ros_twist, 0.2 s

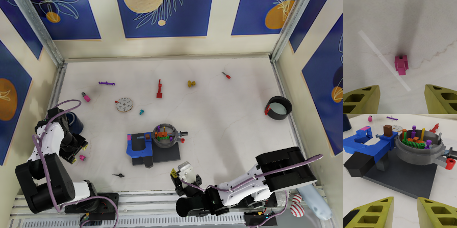R 100 -27 93, 83 46 -31, 48 -87 1, 22. L 186 372 67, 0 0 -100, 84 -54 1, 44. Camera -175 -7 977, 51 0 -86, -3 -100 -1

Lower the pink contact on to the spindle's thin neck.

right_twist: {linear: {x: 0.000, y: 0.000, z: 0.000}, angular: {x: 0.00, y: 0.00, z: 0.00}}
right_gripper: {position: 0.021}
left_twist: {linear: {x: 0.005, y: 0.006, z: -0.057}, angular: {x: 0.00, y: -0.01, z: 0.25}}
left_gripper: {position: 0.045}
